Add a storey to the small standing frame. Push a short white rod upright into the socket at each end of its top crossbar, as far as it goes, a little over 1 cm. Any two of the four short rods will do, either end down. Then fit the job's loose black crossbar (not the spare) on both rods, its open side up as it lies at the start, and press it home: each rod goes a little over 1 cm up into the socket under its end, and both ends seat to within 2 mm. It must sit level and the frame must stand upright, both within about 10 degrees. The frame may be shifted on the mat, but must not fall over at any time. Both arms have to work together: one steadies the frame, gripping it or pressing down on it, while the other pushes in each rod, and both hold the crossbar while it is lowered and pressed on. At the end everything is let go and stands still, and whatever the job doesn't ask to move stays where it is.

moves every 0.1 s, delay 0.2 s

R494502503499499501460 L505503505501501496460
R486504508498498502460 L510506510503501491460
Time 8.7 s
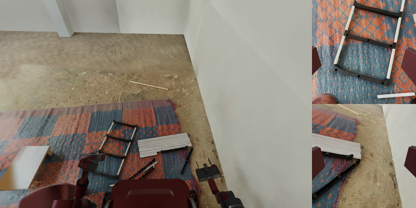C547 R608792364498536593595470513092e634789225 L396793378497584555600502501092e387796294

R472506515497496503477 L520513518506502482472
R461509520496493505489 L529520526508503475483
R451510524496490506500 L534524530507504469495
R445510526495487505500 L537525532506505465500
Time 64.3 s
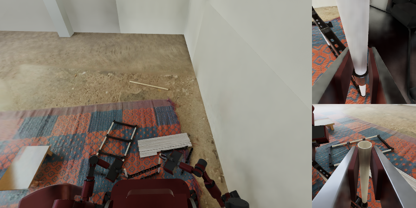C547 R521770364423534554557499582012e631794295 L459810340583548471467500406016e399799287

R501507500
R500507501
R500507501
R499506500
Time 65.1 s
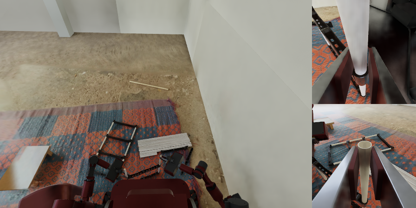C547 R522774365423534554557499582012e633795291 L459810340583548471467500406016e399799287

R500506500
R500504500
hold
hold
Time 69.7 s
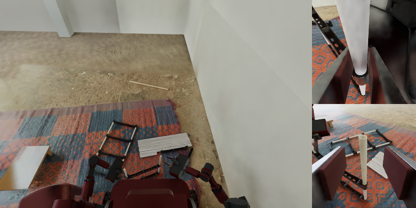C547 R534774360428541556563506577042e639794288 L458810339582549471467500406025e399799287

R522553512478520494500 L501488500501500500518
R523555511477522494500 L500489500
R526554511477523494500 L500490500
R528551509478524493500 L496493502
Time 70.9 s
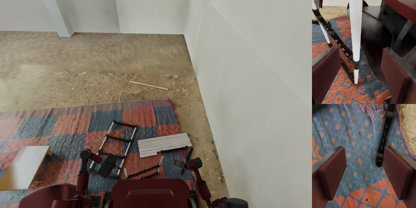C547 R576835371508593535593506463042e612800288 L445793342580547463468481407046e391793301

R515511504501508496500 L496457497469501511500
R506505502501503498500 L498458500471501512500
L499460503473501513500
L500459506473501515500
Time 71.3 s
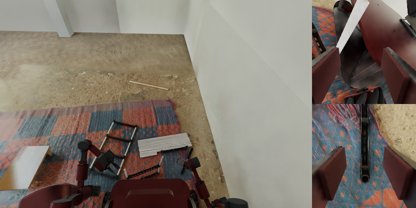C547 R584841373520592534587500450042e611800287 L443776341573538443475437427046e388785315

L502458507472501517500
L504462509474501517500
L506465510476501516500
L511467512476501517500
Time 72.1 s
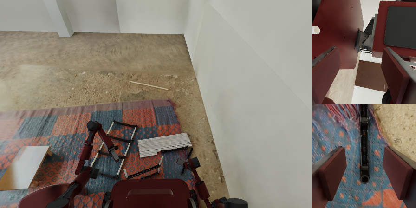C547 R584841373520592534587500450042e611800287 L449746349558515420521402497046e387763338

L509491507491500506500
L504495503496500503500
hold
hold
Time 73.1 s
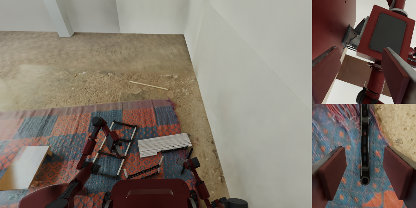C547 R584843374519592534587500450042e611800287 L453741352556509418531406511046e390758343

R505533507500499500500
R504531506
R503526503
R501520501
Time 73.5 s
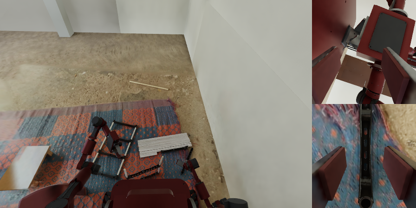C547 R586858377519592535587500451042e612801285 L453741352556509418531406511046e390758343

R500515502
R501512501
R500507500
R500504500
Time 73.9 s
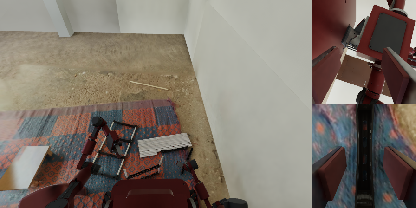C547 R587865378519592535587500451042e612801285 L453741352556509418531406511046e390758343

hold
hold
R500500500500500500460
R500500500500500500460
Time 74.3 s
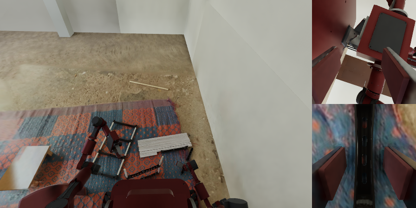C547 R587866378519592535587500451042e612801284 L453741352556509418531406511046e390758343

R500500500500500500482
R500500500500500500482
R500500500500500500482
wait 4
R500494500
R500489501
R500477501499499500490
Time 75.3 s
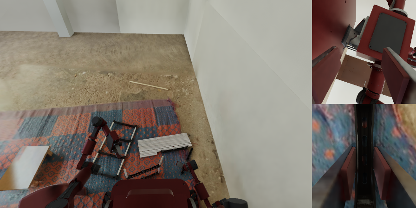C547 R587865378519592534587500451019e612801285 L453741352556509418531406511046e390758343

R499466500
R495455501496495502490
R492449500493491502490
R489446502491488503490
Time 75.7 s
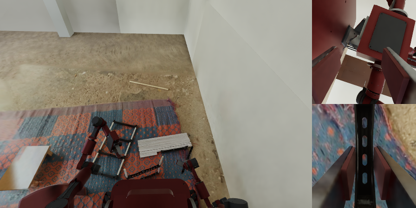C547 R585852377517593531590499455019e612799290 L453741352556509418531406511046e390758343

R486446502489484504490
R482443502489481506490
R480441501489479508490e490478545
R478441501491476509490e489476543
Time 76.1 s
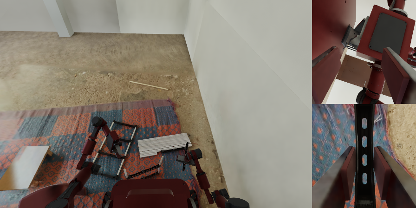C547 R579828377505598518598499479019e611793306 L453741352556509418531406511046e390758343

R474442501493474510490
R473444501495473512490
R471445500497472513490
R469449498500470514490
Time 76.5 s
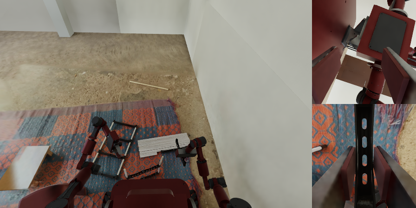C547 R568803377485599504597514518019e608783323 L453741352556509418531406511046e390758343

R467451498502469514490
R465456496504470514490
R463459494506470515490
R461464491508469515490
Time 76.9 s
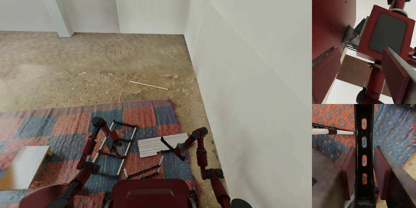C547 R554782376465593495574531560019e602773334 L453741352556509418531406511046e390758343

R459467490510469515490
R459471488511472514490
R459475486512473513490
R455479482514472513490
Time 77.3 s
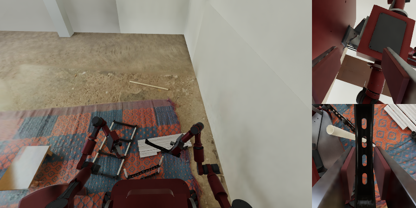C547 R536768371449585487530532590019e594767339 L453741352556509418531406511046e390758343

R451481479515471514490
R454485480515474512490
R457488481514478511490e472500493
R470493486509484508490e477501493
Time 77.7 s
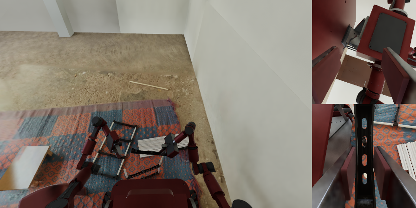C547 R517759363439577481485512598019e586766339 L453741352556509418531406511046e390758343

R481496490505491504490
R491498496503496502490
R498500499
hold
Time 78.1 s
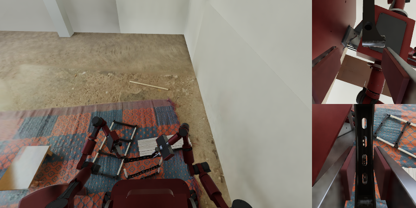C547 R507757358437574479468500595019e579766337 L453741352556509418531406511046e390758343

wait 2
L505501498
L509502497
L517503494500501500500
L523505491500502500500
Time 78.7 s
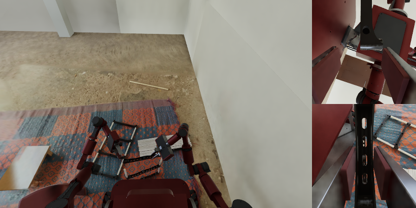C547 R507757358437574478468500595019e579766337 L454741352556509418530405511046e392759342

L527506489
L529506488499501499500
L527505489499502499500
L526505490
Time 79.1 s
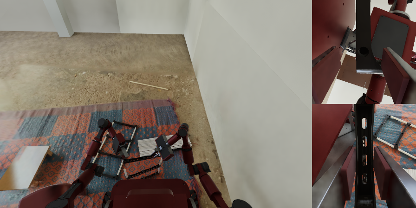C547 R507757358437574478468500595019e579766337 L466743347554508417530405511046e398762341

L519504492
L511502495
L505501498
hold
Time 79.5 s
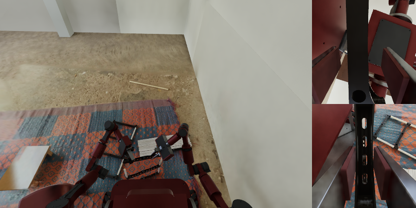C547 R507757358437574478468500595019e579766337 L474745344553508416530405510046e404764340

L500500500500501500460
L500500500500501500460
L500500500500500500480
L500500500500500500483
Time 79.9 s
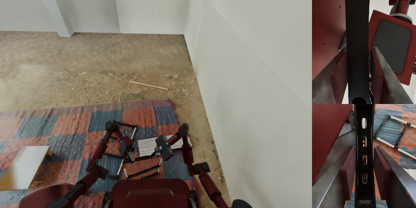C547 R507757358436574478467500595019e579766337 L474745344553508415530405510018e405764340

L500500500500500500483
L501500500500500500483
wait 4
R500500500500500500516
R500500500500500500516
R500500500500500500506
hold
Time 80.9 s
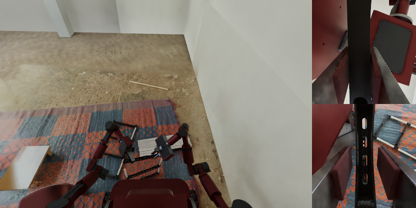C547 R507757358436574478467500595036e579766337 L475745344553508415530405511018e405764340

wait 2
R502500500499500501500 L499502500500500499490
R505501501499500502500 L498505499501500497490
R510503503499500504500 L497510499502500494490
R514504505498500507500 L496515499502500493490
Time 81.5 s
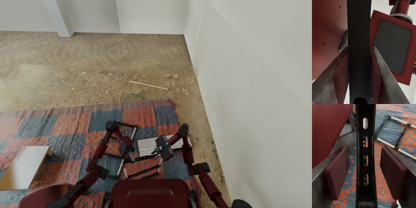C547 R508757358436573478467500594035e580767336 L474746343553507415529405510018e405765339

R516505506497500508500 L495518498503500492490
R517505506497501508500 L495520498503500490490
R517505505497501507500 L497518499503500491490
R516505505497500507500e507510491 L498516499503500492490
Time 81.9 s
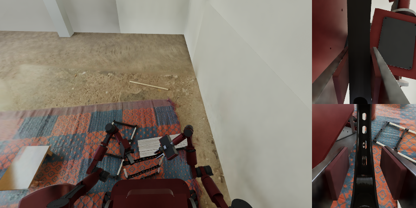C547 R514759360428564476467499595035e585771333 L472753343553504416515401505018e405769336

R511503504498500505500e503507493 L499512499502500494490
R507503502498500503500 L499507500501500497490
R503502501 L499503500
hold
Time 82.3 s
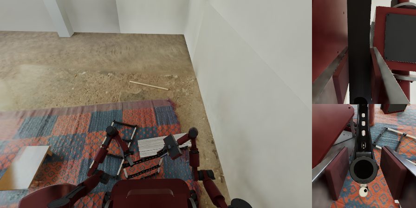C547 R519760362423558474467500595035e588775331 L472758343554503416507400501018e406772334

R500500500500500500465
R500500500500500500465
R500500500500500500482
R500500500500500500482
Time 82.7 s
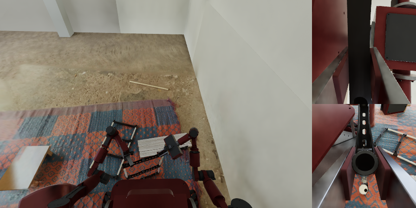C547 R520761362423557473467500595019e588775330 L472759343554503416507400501018e406772334

R500499500500500500482
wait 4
L500500500500500500524
L500500500500501500524
L500500500500500500510
hold
hold
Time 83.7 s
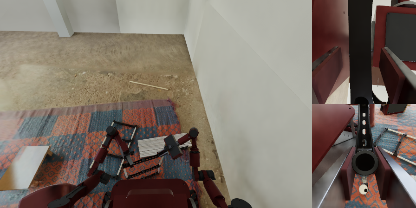C547 R520761362423557473467500595019e588775330 L472759342553502415506400501041e407772334

hold
L498500504
L496500508
L490500515
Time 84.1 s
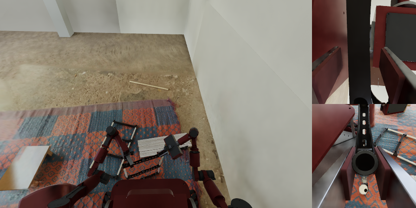C547 R520761362423557473467500595019e588775330 L471759343554502416506400502041e406771335

L486499522
L483494523499498506500
L481490522498496512500
L480485515496493520500
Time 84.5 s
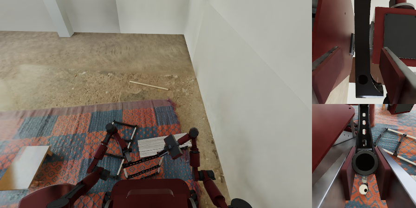C547 R520761362423557473467500595019e588775330 L466758351554503416510401503041e403765339

L481481508495491527500
L484483502495489529500
L487484498493488531500
L490486494493488530500
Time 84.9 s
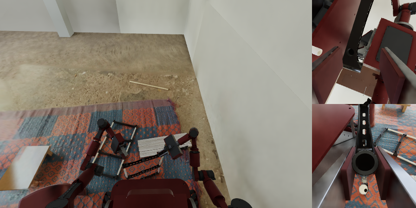C547 R520761362423557473467500595019e588775330 L458751355561519423546412515041e392760342

L492488492493489529500
L493490491493488529500
L494491490494488529500
L494493489494487528500
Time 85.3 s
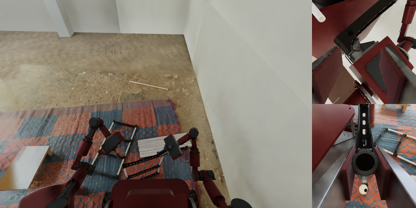C547 R520761362423557473467500595019e588775330 L455746352561539431575445536041e380754343

L495494489494487529500
L495496490495488526500
L496497491496489523500
L497498494497492516500
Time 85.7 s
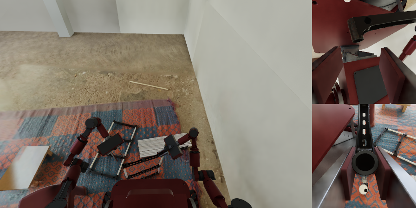C547 R520761362423557473467500595019e588775330 L453743347553557437582485555041e372745345

L498498497499496509500
L499500499500498504500
hold
hold
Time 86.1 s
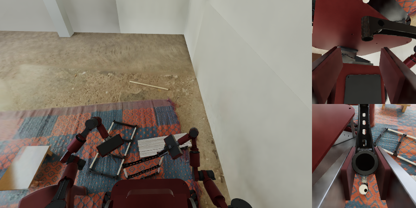C547 R520761362423557473467500595019e588775330 L452742345548564439578500562041e370739347

hold
L503503497500500500492
L507507495500500500492
L511513492
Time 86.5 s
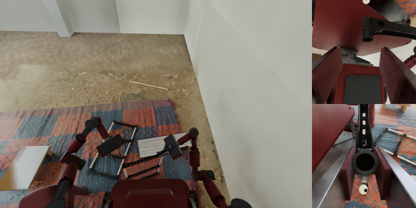C547 R520761362423557473467500595019e588775330 L452742345548564440578500562036e370740347

L514517489
L512516490
L509513493
L505508496
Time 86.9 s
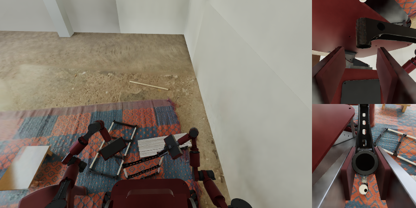C547 R520761362423557473467500595019e588775330 L457749341548564440578500562034e371744346

L502505497
L500502499
hold
L500500500500500500466
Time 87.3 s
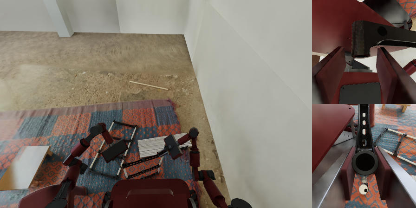C547 R520761362423557473467500595019e588775330 L458751340548564440578500562034e372746345

L500500500500500500466
L500500500500500500481
L500500500500500500481
L500500500500500500481
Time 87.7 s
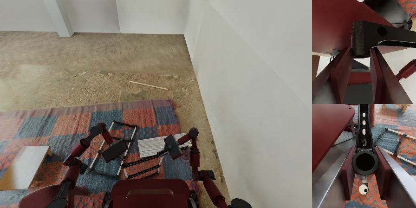C547 R520761362423557473467500595019e589775330 L458751340548564440578500562020e373747345

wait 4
R504506501497500500490 L504503501496499500490
R507512502493499500490 L508506503492499501490
R508514502491499500490 L509507503491499501490
R508514502491499500490 L509507503492499500490
R504510501497500500490 L505507501497500500490
R501506499502500501490 L501506499501500501490
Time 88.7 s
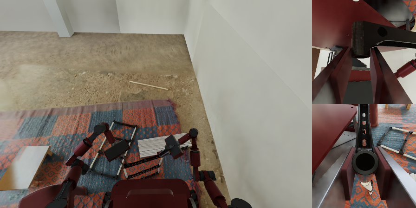C547 R523766363423554466466511593019e590776330 L462754341548557434577508563020e375749345

R500506499 L500505499502500501490
R500506500502500501490 L500505499503500501490
R500505500503501501490 L500505499
R500504499 L499505500502501500490
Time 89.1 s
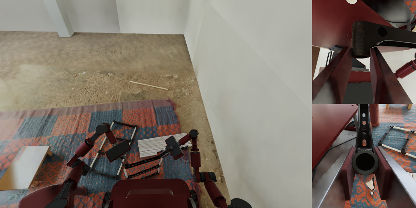C547 R523768363422553467466508594019e591778328 L462756341548559435577508563020e376750344

R499504499502500500490 L500504500
R499505500 L500504499502500501490
R500504500500500501490 L500503500501500501490
R500504500 L501501501499499501490
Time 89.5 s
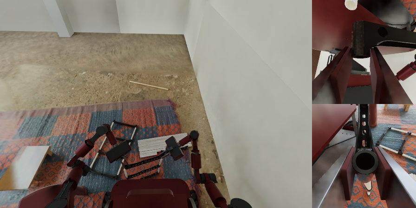C547 R523769363421553470466503594019e592779327 L462758341546561436578506562020e376750344

R498504500 L498500500
R495503499 L496500498
R492503499499499499490 L494500498499499500490
R490503500499498499490 L491500497499498500490
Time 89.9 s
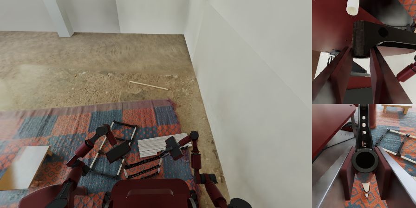C547 R522769363420552470466503594019e591779326 L461759341546562436578507563020e375751344

R492503500 L492500498
R494503500 L495500499500499500490
R498504500500499500490 L499502497501498501490
R501506500501498500490 L502504497502498501490
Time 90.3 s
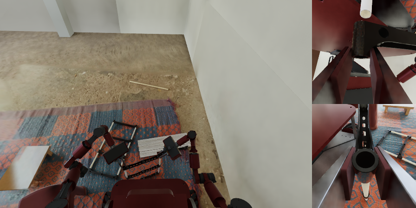C547 R518769363420551468464503593019e590779327 L458759339547561436577508564020e372751342

R502507500502499500490 L503504497502499501490
R502507499 L504504497502499500490
R502508499501499499490 L503503498502498500490
R501509500501499499490 L503503499
